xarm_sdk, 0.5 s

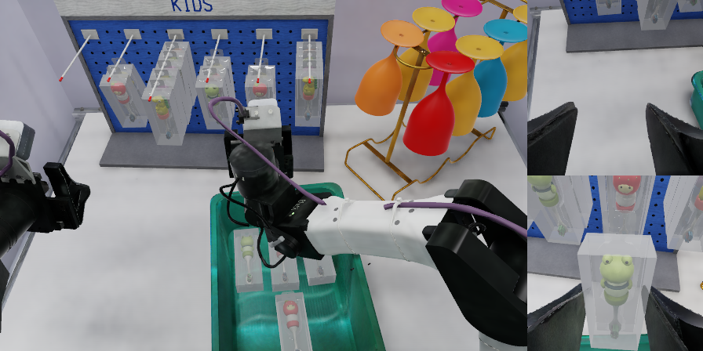R 406 39 213, 99 8 -7, 8 -100 0, 48. L 267 327 274, 96 -11 -26, -11 -99 1, 66. Camera -122 -4 751, 65 5 -76, 2 -100 -4
right.set_servo_cartesian([405.5, 39.3, 213.0, 178.3, -85.7, 6.4])
right.set_gripper_position(448)
left.set_servo_cartesian([266.7, 327.0, 274.3, 178.0, -75.2, -4.2])
left.set_gripper_position(623)

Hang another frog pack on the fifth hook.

right.set_servo_cartesian([431.2, 39.6, 242.9, -0.5, -76.5, 179.9])
right.set_gripper_position(328)
left.set_servo_cartesian([266.6, 327.0, 274.1, 178.2, -75.1, -4.4])
left.set_gripper_position(621)
